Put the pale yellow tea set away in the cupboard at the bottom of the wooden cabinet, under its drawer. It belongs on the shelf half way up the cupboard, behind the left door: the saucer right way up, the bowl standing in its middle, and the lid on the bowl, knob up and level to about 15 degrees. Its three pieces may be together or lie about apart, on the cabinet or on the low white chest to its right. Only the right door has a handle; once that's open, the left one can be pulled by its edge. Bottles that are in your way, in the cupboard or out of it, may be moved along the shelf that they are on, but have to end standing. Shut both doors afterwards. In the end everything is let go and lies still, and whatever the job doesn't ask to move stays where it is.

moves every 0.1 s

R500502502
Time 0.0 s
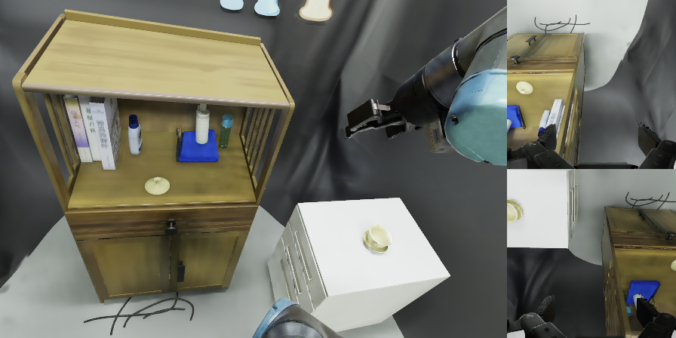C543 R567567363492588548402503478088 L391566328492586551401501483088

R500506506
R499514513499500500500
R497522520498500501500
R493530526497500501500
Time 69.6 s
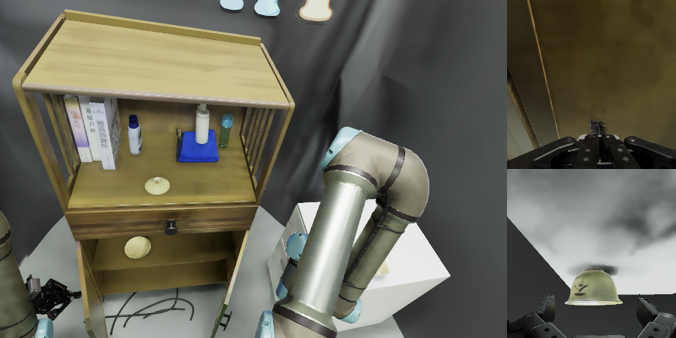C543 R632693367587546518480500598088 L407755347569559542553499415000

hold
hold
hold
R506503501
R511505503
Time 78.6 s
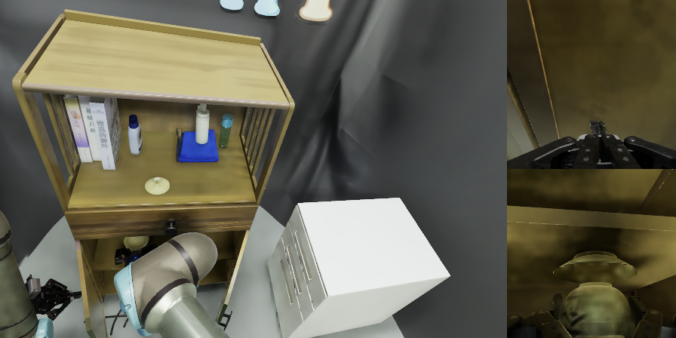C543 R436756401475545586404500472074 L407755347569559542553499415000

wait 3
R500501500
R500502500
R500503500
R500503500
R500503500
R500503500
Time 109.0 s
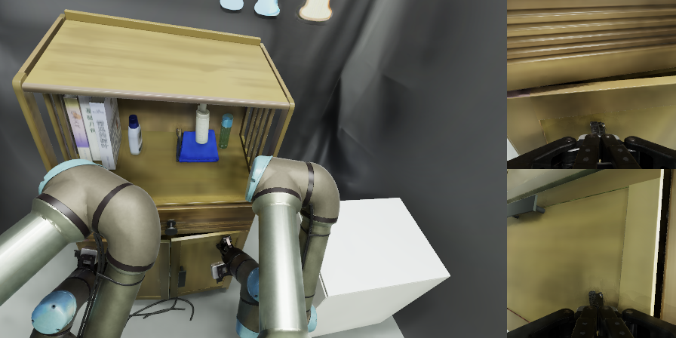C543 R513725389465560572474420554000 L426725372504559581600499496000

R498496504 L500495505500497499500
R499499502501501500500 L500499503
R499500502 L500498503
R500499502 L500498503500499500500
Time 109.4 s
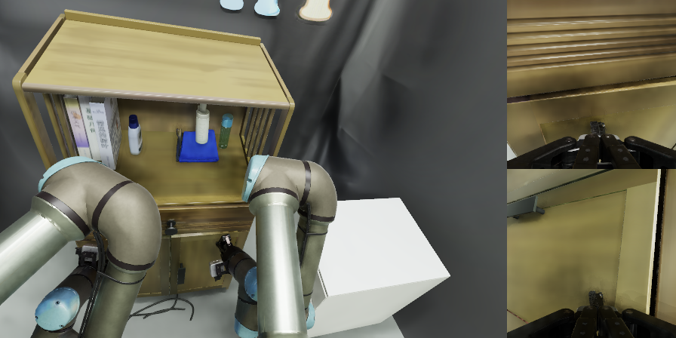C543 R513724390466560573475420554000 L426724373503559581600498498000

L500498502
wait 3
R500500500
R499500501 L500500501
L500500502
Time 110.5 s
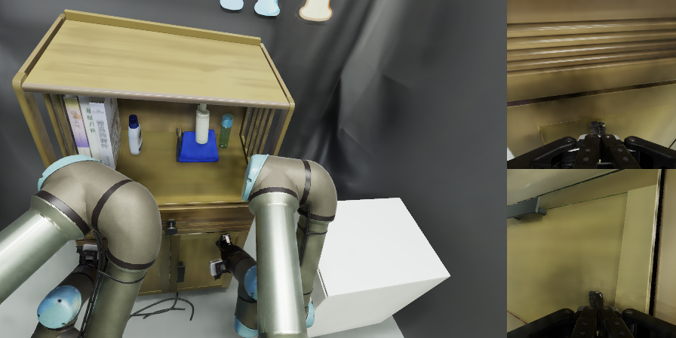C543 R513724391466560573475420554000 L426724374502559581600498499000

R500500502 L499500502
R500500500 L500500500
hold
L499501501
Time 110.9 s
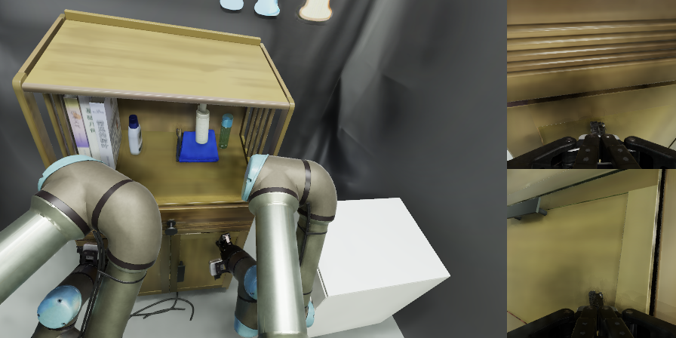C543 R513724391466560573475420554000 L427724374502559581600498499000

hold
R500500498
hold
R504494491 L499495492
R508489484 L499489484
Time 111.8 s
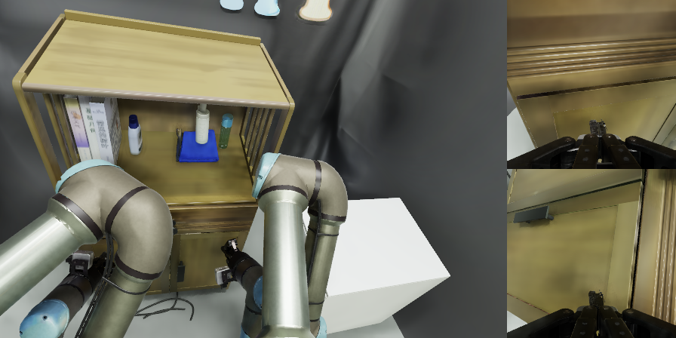C543 R518715380466559573475420554007 L426715362502559581600498499009

R508487482500500500540 L500487481499500500540
R506491487499500500540 L500491486500500500540
R502497494499500500540 L500496494500500500540
R501500496499500500540 L501499497500500500540
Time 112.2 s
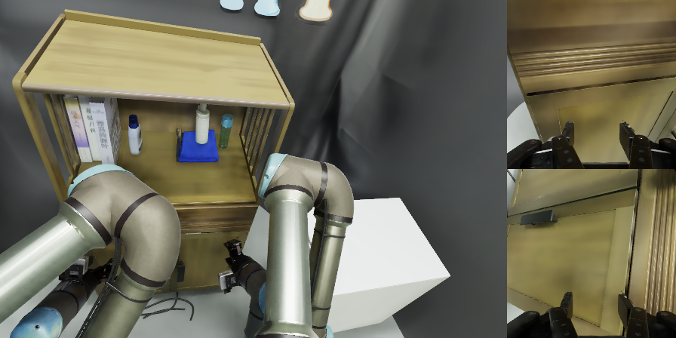C543 R519712376466560573475420554059 L426712358502559581600499499059

R500500499500500500535 L500500499500500500535
R500500499500500500522 L500500500500500500523
R500501500500500500509 L500500500500500500510
hold
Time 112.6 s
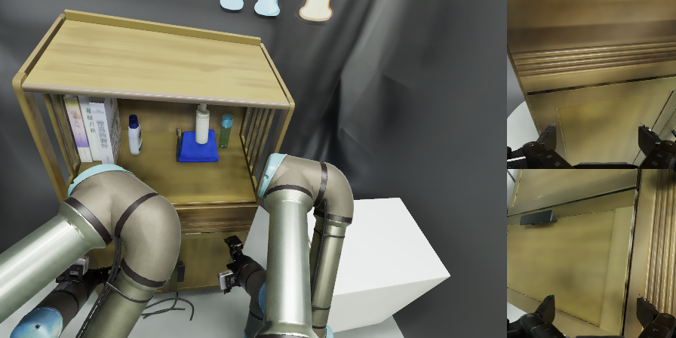C543 R519712376466560573475420554088 L426712358502559581600499499088

hold
hold
hold
hold
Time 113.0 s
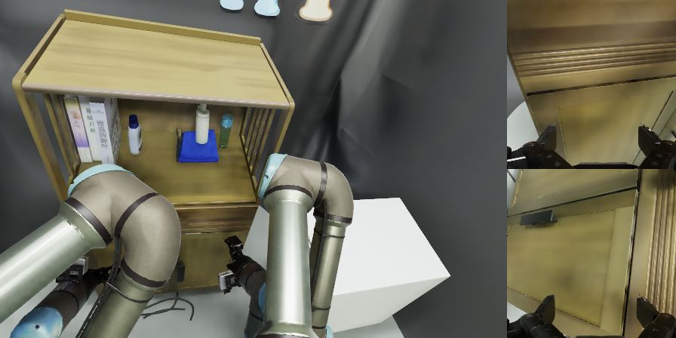C543 R519712376466560573475420554088 L426712358502559581600499499088

hold
hold
hold
hold
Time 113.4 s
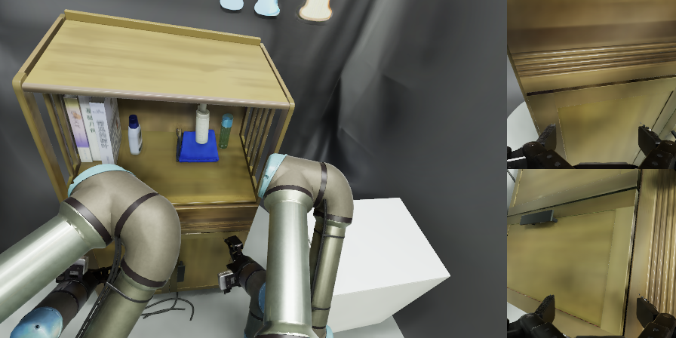C543 R519712376466560573475420554088 L426712358502559581600498499088

hold
hold
hold
hold
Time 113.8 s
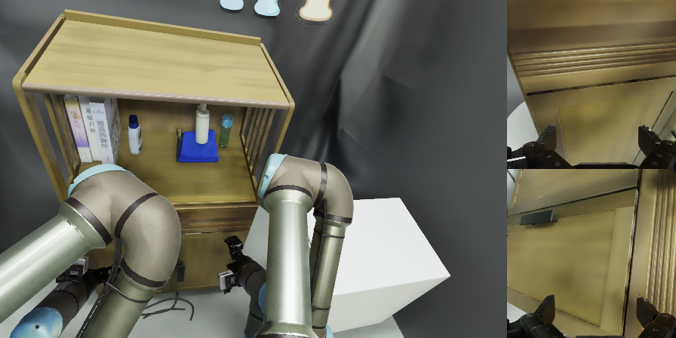C543 R519712376466560573475420554088 L426712358502559581600498499088

done
